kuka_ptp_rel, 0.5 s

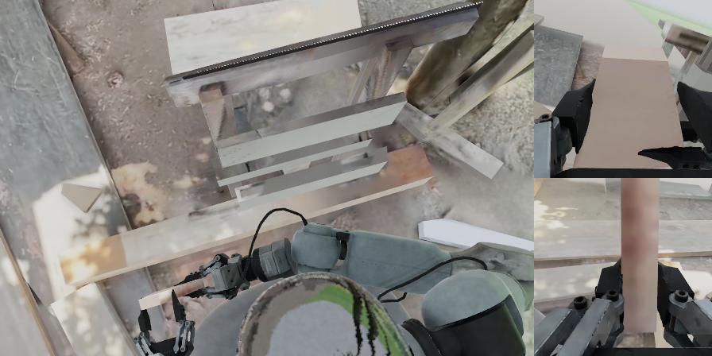R joints -58 56 -25 115 5 -8 -27, 215 179 385, 10 95 -29, 99 -7 11, 20. L joints 136 -60 -23 -126 -24 -45 -8, 209 216 447, 99 -11 -10, -8 -95 29, 65. Camera 122 25 1492, 22 -8 -97, -36 -93 0

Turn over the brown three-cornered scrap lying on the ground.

R: PTP_REL {A1 0.12, A2 -0.03, A3 0.07, A4 0.25, A5 0.09, A6 -0.49, A7 -0.12}
R: GRIP(52.4)
L: PTP_REL {A1 0.00, A2 -0.11, A3 -0.02, A4 -0.04, A5 0.00, A6 0.09, A7 0.17}
L: GRIP(24.6)
